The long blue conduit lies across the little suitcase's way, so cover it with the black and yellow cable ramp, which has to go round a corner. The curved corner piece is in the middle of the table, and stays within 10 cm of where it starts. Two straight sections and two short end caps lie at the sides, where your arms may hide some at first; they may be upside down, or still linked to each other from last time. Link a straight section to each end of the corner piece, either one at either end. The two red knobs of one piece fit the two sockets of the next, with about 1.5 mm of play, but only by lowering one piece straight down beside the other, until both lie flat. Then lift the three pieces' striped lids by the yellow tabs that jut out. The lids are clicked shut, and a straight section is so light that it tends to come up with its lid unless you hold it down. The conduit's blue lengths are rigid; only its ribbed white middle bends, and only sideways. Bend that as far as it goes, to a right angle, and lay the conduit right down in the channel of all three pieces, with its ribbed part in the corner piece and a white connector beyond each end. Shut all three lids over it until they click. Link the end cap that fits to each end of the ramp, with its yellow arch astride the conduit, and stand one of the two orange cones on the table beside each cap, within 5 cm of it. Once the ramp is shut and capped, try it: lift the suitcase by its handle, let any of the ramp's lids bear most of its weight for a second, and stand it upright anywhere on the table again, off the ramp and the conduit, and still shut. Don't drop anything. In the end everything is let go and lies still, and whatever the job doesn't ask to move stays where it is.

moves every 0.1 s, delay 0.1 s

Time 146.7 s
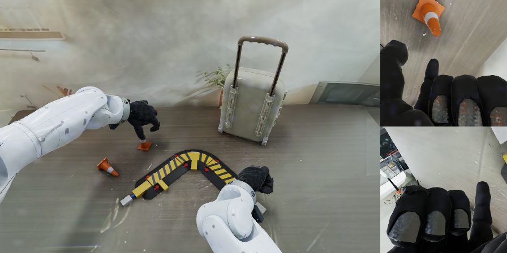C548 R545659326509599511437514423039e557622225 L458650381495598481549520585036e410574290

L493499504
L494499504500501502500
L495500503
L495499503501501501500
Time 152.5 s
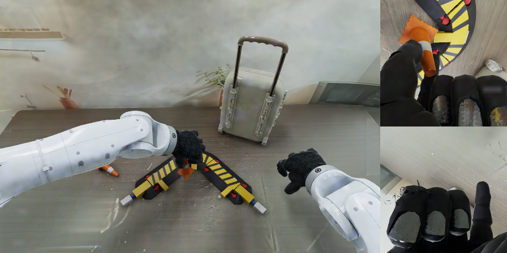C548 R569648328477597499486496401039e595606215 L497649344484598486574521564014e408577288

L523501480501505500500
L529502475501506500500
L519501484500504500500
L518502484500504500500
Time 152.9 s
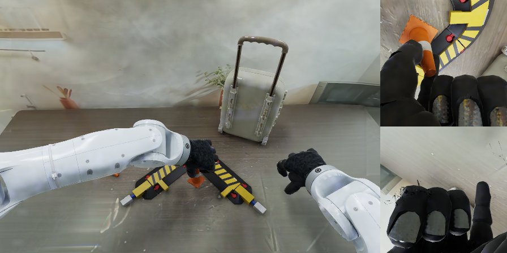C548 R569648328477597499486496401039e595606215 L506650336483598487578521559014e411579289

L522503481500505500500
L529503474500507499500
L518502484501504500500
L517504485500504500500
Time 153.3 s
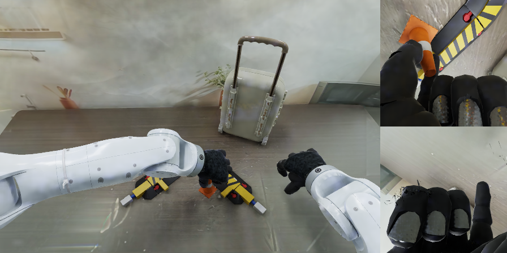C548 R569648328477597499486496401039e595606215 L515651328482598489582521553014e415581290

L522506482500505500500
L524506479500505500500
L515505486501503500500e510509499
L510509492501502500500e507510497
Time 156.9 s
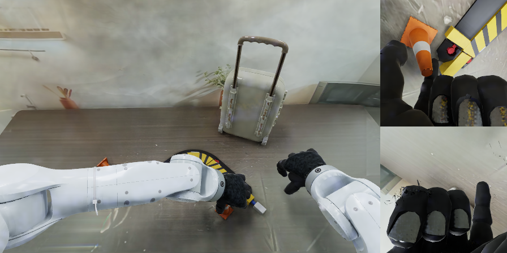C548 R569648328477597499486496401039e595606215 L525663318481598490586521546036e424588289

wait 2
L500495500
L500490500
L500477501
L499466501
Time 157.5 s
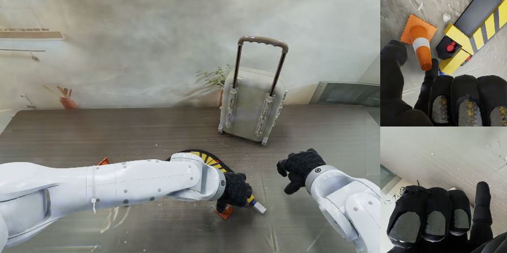C548 R569648328477597499486496401039e595606215 L525659318481598490586522546036e423587290

L500463502
L501467501
L500481500
L500493500
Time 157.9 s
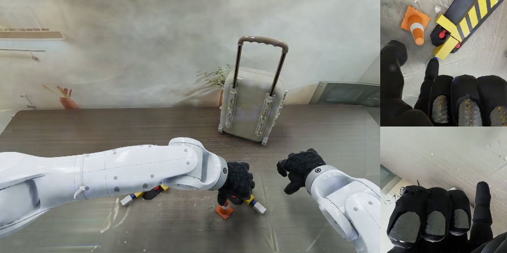C548 R569648328477597499486496401039e595606215 L526647319481598490586521546036e421583291

hold
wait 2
L491501503501499500500
L485502505503499500500
L476504508505497501500
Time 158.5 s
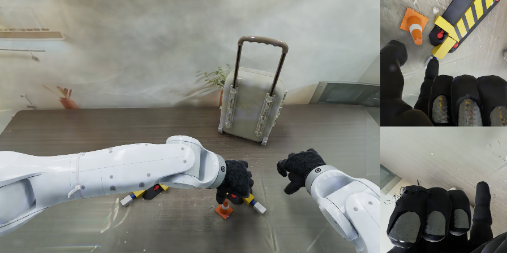C548 R569648328477597499486495401039e595606215 L522647320481598493585520548036e418582290

L470504508505497501500
L468505509505497501500
L469505509505496501500
L468505508505496501500
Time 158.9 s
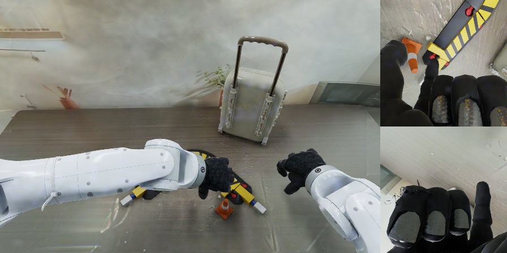C548 R569648328477597499486495401039e595606215 L509648325480598500582517554036e409581287

L467505509505497501500
L479504505503498501500
L479504505503497501500
L473504507505497501500
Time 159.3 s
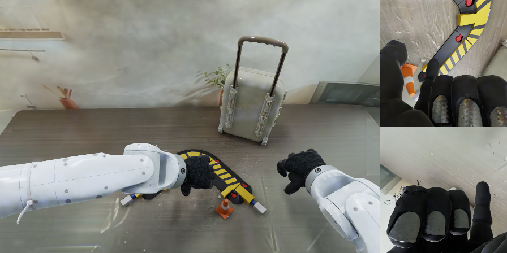C548 R569648328477597499486495401039e595606215 L499650328478597505580515558036e401579282

L465506510506496502500
L479504505503498501500
L479504505503498501500e489502488
L472504508505497502500e486501485
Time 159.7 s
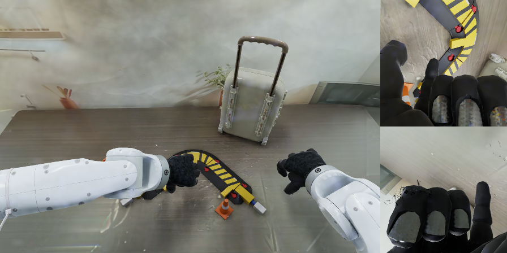C548 R569648328477597499486495401039e595606215 L488651332476596511577512562036e395577278

L465506510505495502500
L481503506503497501500
L479504505503497501500
L472505508505496502500
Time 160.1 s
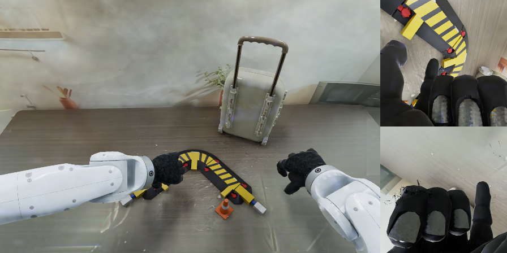C548 R569648328477597499486495401039e595606215 L477652336473595516573509567036e390577273

L464507510505495503500
L479504506503498502500
L477505507503497502500
L472505509505496502500
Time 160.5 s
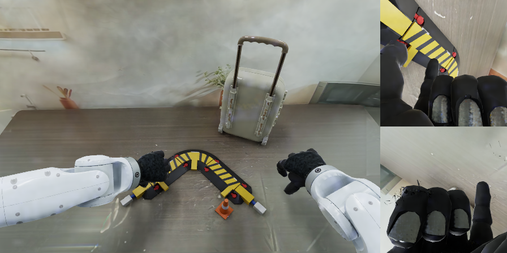C548 R569648328477597499486495401039e595606215 L466654340469593521570507571036e386575269

L464507510505495503500
L478505505502497502500
L477504506503497502500
L471505510505496503500
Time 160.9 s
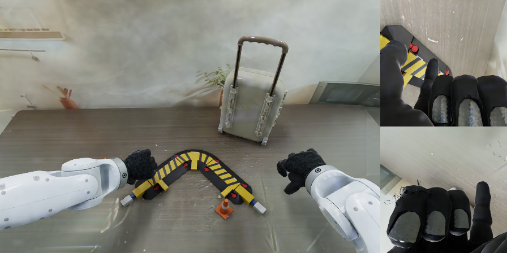C548 R569648328477597499486495401039e595606215 L455655344466591525566504575036e383574266

L463507511505495504500
L478505506503497502500
L480505505502497502500
L480504506503497502500
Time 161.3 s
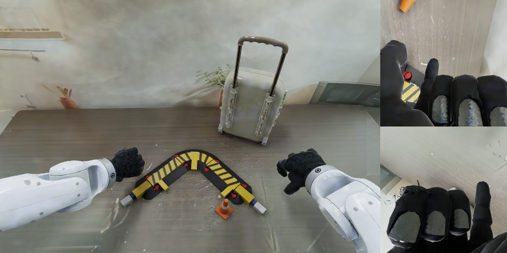C548 R569648328477597499486495401039e595606215 L445656347461588528561502579036e381573263

L477504506503497502500e497503492
L483504504502498502500e498503493
L486503504
L489502504501498501500
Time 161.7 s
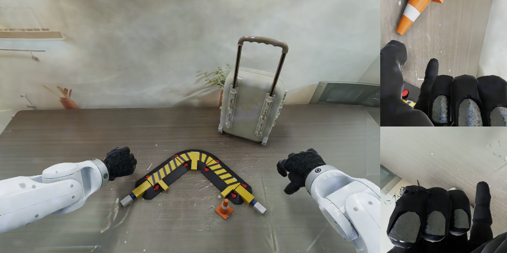C548 R569648328477597499486495401039e595606215 L437658350458586529559501581036e381573261

L490502503
L491502502502499501500
L491502502
L492503501501499501500
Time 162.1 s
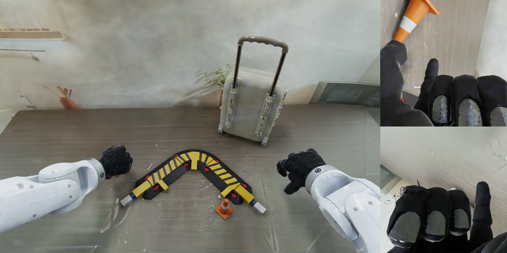C548 R569648328477597499486495401039e595606215 L434658351456585531557500582036e380573261

L492502501
L495502500
L497502500
hold
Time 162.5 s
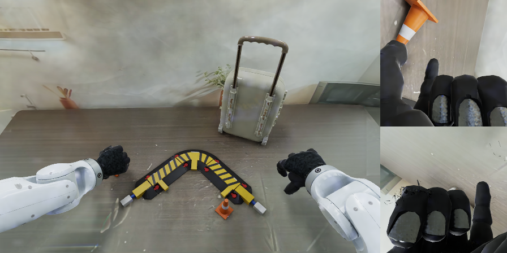C548 R569648328477597499486495401039e595606215 L432658352456584531557500582036e380573260

hold
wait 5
L497506502
L493512505500499500500
L491518505
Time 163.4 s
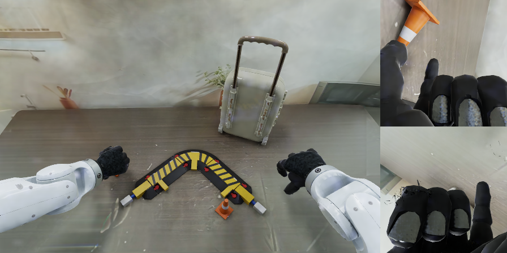C548 R569648328477597499486495401039e595606215 L431661353455584531557500582036e381574261

L493518505
L494516503500499501500
L495513503
L498507501
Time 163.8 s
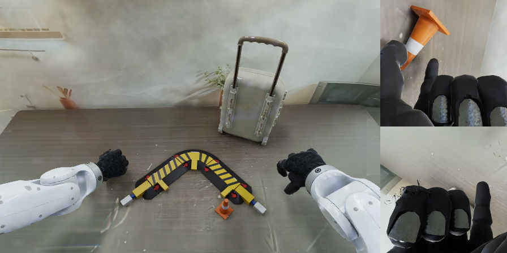C548 R569648328477597499486495401039e595606215 L428667354455584530556500583036e383577262

L499506500
L500506501
L500508500
L500507500
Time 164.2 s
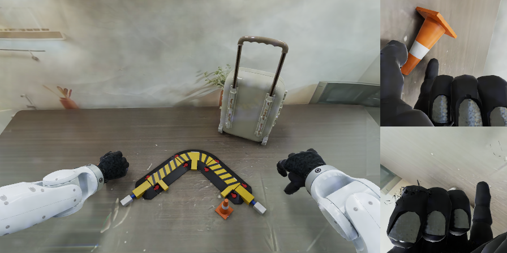C548 R569648328477597499486495401039e595606215 L428670354455584530556500583036e384578263

L500506500
L500505500
L500505500
L500504499500500500470
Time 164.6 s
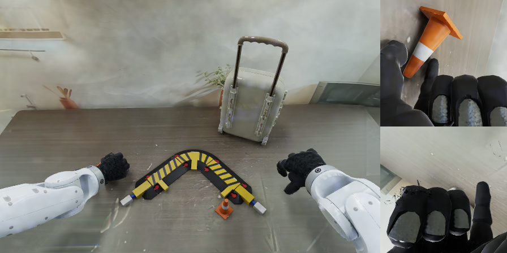C548 R569648328477597499486495401039e595606215 L428671355455584531556499583036e385579263

L500500500
L500500500500500500522
L500500500500500500526
L500500500500500500513
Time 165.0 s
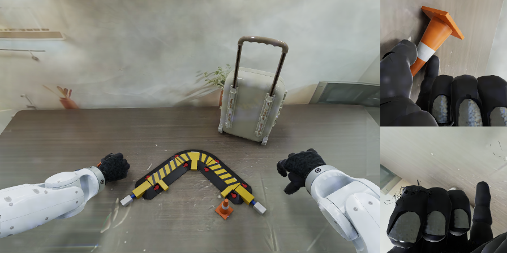C548 R569648328477597499486495401039e595606215 L428671354455584531556500583032e385579263

hold
L500497500500500500473
L500493500500500500473
L499486500500500500492
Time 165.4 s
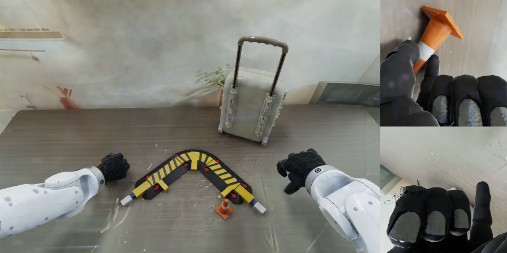C548 R569648328477597499486495401039e595606215 L428671354455584531556500583014e384579263

L500479501
L501481502
L501487502
L500493502500499500504
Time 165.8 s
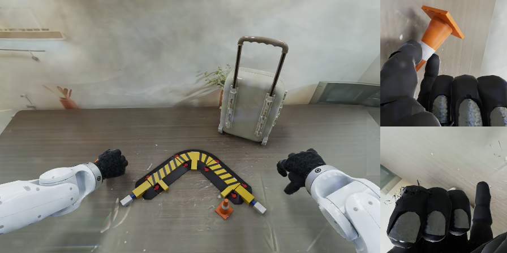C548 R569648328477597499486495401039e595606215 L428665354455584531556500583014e382576262

L499496502
L501497502
L501498501
L500498501
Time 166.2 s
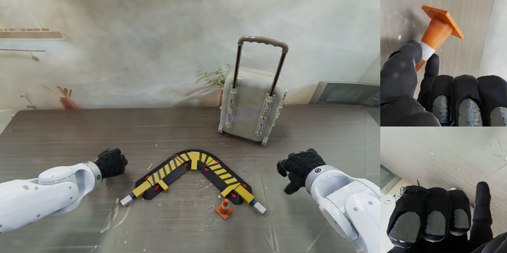C548 R569648328477597499486495401039e595606215 L428664354454584530555500583014e382576262

L500498501
hold
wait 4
L499498498499500498500
L498495496498499496500
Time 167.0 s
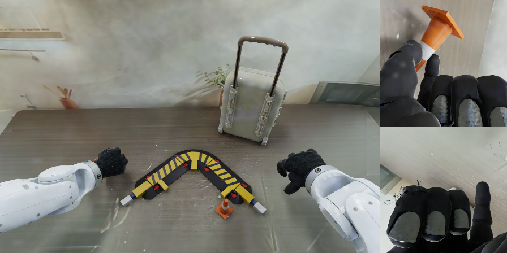C548 R569648328477597499486495401039e595606215 L428664354455584530555500583014e381575261

L496489491496497492500
L496484487494495488500
L494481485493495486500
L495480485492495485500
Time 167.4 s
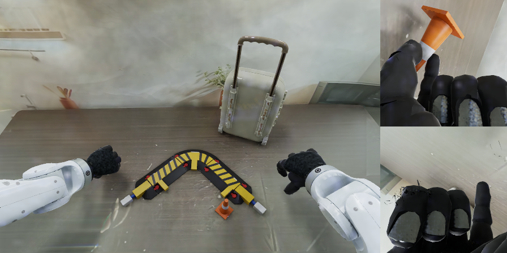C548 R569648328477597499486495401039e595606215 L426658349468593519549499587014e378570256

L493480485492494486500
L494479485493494486500
L494480484493495485500
L494480484493495485500
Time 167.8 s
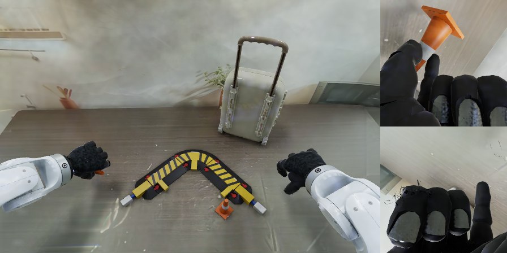C548 R569648328477597499486495401039e595606215 L423650342489599505541500591014e373564248

L493480484492494486500
L493480484492494486500
L493480484493494486500
L493481484493494486500
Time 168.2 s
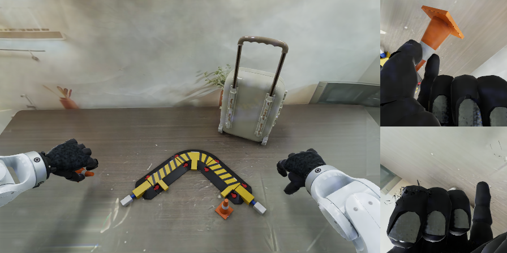C548 R569648328477597499486495401039e595606215 L420642334510599492533504594014e371557241

L493482485493495486500
L493483486493495487500
L494488490495496491500
L496492494497498495500
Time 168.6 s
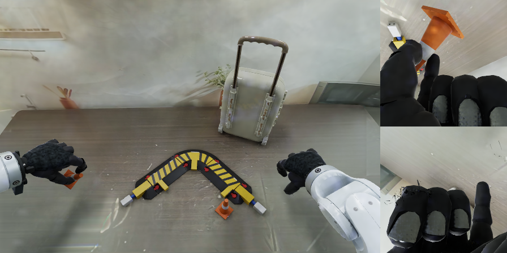C548 R569648328477597499486495401039e595606215 L417636329529594484527508596014e370553236

L499496497
hold
hold
hold
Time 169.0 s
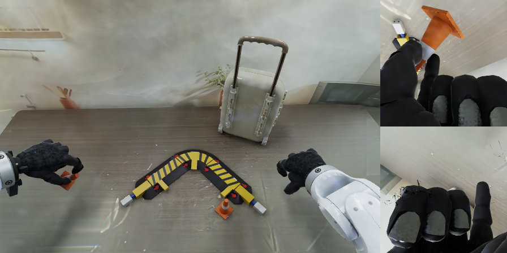C548 R569648328477597499486495401039e595606215 L417635328531594483527509596014e370552235

L505502499501498497500
L509504499501497495500
L518510494500495491500
L526513493500492486500
L530516490500491485500
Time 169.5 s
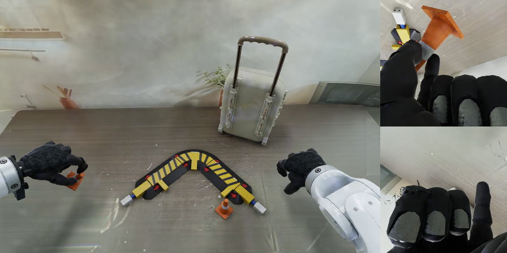C548 R569648328477597499486495401039e595606215 L423636328545589488519503598014e370554236

L529516491500491485500
L530516490500492484500
L530516490500492484500
L529517490499491485500
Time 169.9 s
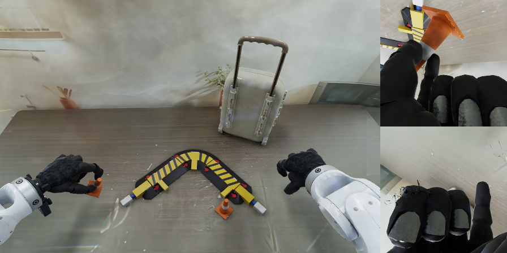C548 R569648328477597499486495401039e595606215 L435641325565576497506499600014e371559239

L529516491499491485500
L530516490500491485500
L529516491500491485500
L528517490500491485500
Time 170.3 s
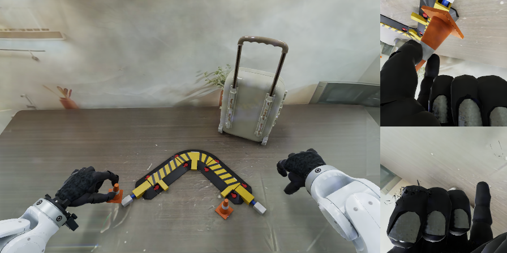C548 R569648328477597499486495401039e595606215 L448646323581559508491499600014e374569244

L528516491500491485500
L527518491500492486500
L523517493500493488500
L514513494500496493500e511523498
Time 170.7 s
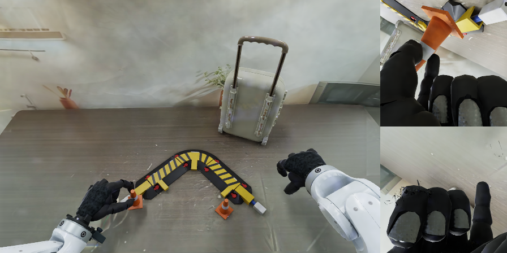C548 R569648328477597499486495401039e595606215 L459652320589541519479501598014e379581248

L507513496500497496500e509517496
L503515499500498497500
L503515498
L501512499500499499500
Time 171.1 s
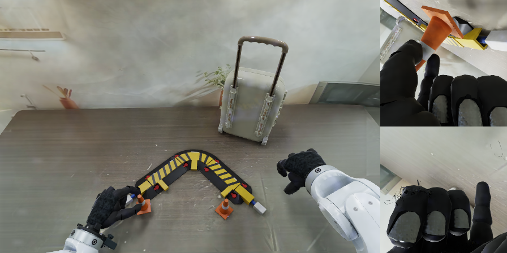C548 R569648328477597499486495401039e595606215 L461657319591536521477502597014e383588248

L501510498
L501510498
L500509498
L500509498
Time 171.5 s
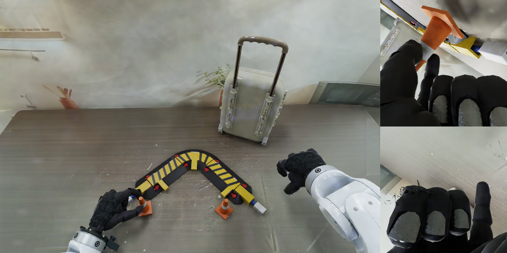C548 R569648328477597499486495401039e595606215 L461660319591536522476502597014e385591248

L500508498
L500506498
L501504498
L501502498
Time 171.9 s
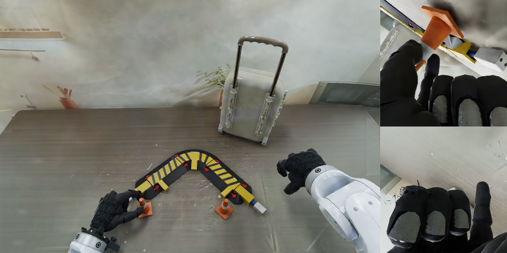C548 R569648328477597499486495401039e595606215 L461662319591536522476502597014e386592248

L501502498
L500502498
L501501498
hold
hold
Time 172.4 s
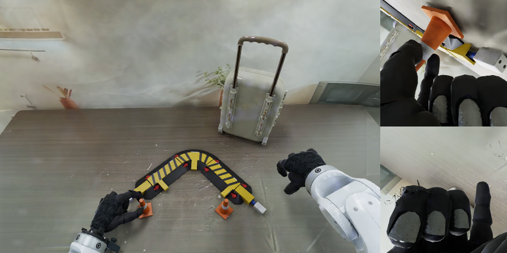C548 R569648328477597499486495401039e595606215 L461662319591536521476502597014e386592248

L500500499500500500514
L500500500500500500509
hold
hold
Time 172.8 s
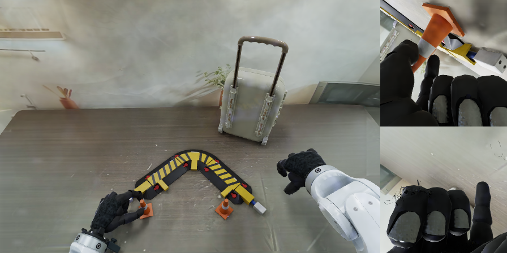C548 R569648328477597499486495401039e595606215 L461662319591536521476502597019e386592248

hold
hold
L500500500500500500514
L500500500500500500514
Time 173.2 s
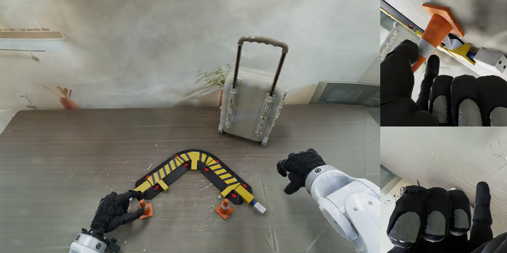C548 R569648328477597499486495401039e595606215 L461662319591536521476502597025e386592248

L500500500500500500507
hold
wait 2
L500500500500500500506
L500500500500500500506
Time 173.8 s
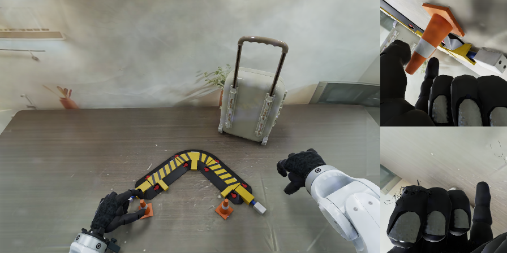C548 R569648328477597499486495401039e595606215 L461662319591536521476502597035e386592248

hold
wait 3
L497499499
L494497498
L485488496
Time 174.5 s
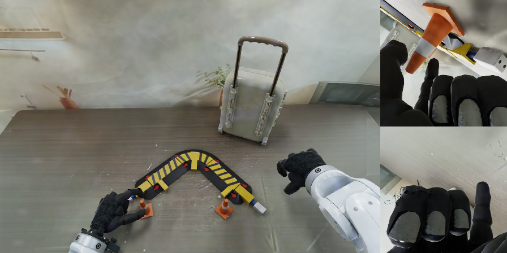C548 R569648328477597499486495401039e595606215 L460662319591536521476502597036e384590248

L480480495
L480477495
L484476497
L491485499
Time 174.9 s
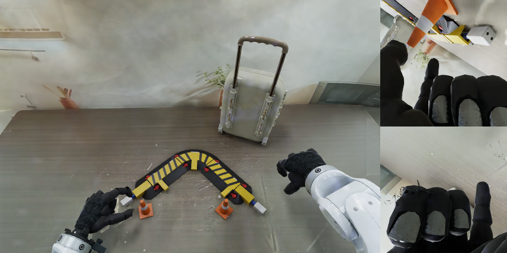C548 R569648328477597499486495401039e595606215 L452654316591536521476502597036e380584245

L498494501
hold
hold
hold
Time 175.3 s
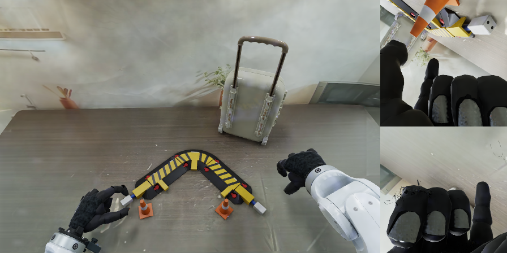C548 R569648328477597499486495401039e595606215 L452652316591536521476502597036e378580244

R500494501 L496498502500501502500
R499487503500501501500 L493498503499502505500
R499474507501502501500 L488496505499504508500
R498465510502502501500 L486494506500505510500
R498467510503502501500 L486494507500504509500
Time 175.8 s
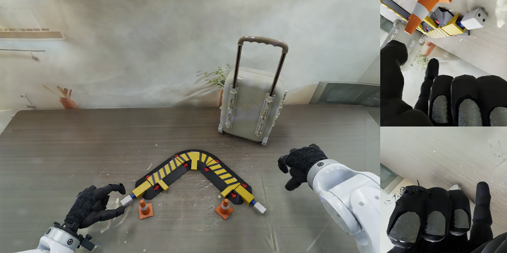C548 R568640330475597499483495402039e596607218 L448651318588546516481501598036e376576244

R498467510503502501500 L487495506499505509500
R497465510502502502500 L485494507500505510500
R497462512503503502500 L483493508500505510500
R497463512503503501505 L484494507499506510500
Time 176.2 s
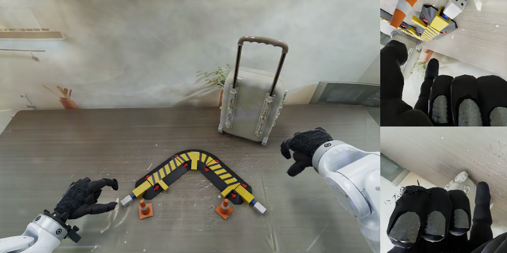C548 R567627333473596502480497402039e596608225 L442650320581558509489501599036e373569242

R496463512503503502505 L484494508499506511500
R495463513503503502500 L484493508500505511500
R495464513503503502500 L484493508500505510500
R494464513504503502500 L483494507499505510500
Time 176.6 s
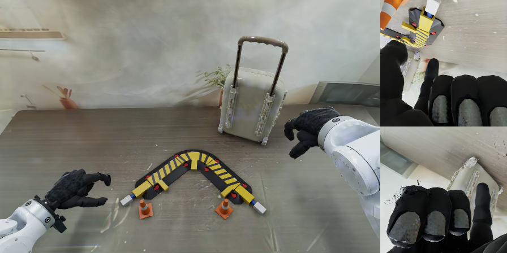C548 R566612338471596506475499403043e595608235 L435648323572570501497502600036e371563240

R495465513504503502500 L483494508500505511500
R494465513503503502500 L484494508500506511500
R494465514503504502500e503490532 L484494508499506510500
R494466515503503502500e504487531 L482494509499505510500
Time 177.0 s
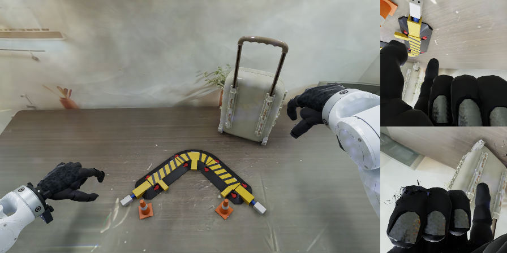C548 R564598343469594512470502405043e594606247 L429646325560580494506503600036e371559239

R495467515503503502505 L482494508500505511500
R495467515503504502505 L483493508500505511500
R494467515503504502500 L483494508499505511500
R494467517504504502500e502481528 L485494508500505509500
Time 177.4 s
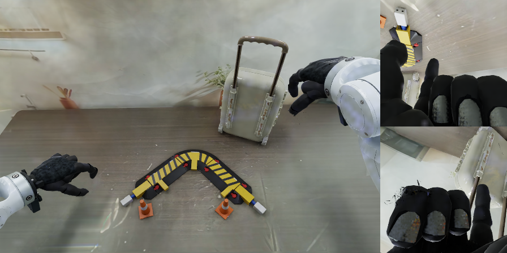C548 R562585349467593518465505407047e594601260 L422644328546588488513507599036e370557238

R494468518504504503500e504478527 L486495507500504508500
R495469517504504502500 L486496506500503508500
R494470519504505502500 L491497504500502505500
R492471520504505502500 L495498503
